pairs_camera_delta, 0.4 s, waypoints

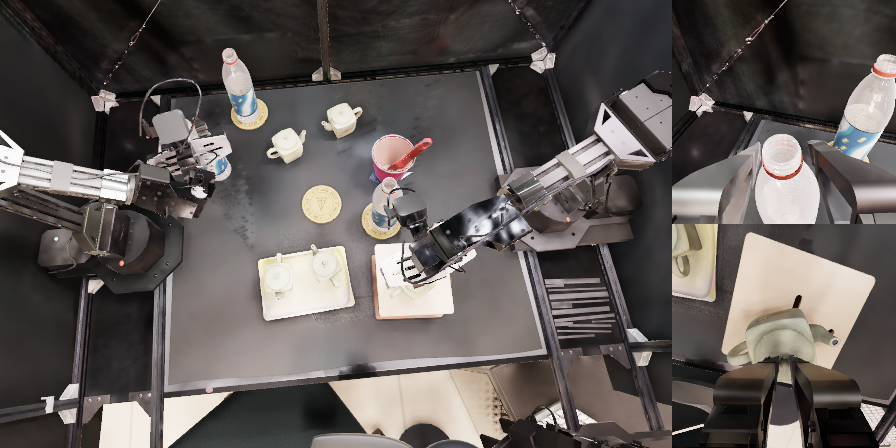R 150 95 739, 2 31 95, 94 -34 9, 7. L -307 -199 826, -32 -72 61, 94 -33 9, 36. Camera 933, -1 -30 -95

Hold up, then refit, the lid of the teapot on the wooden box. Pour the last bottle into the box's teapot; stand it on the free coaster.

R: position x=+0 y=-10 z=-30 grip=-7 | L: position x=+1 y=-8 z=-27 rotation rx=-0.2 ry=+0.0 rz=+0.1 grip=-36
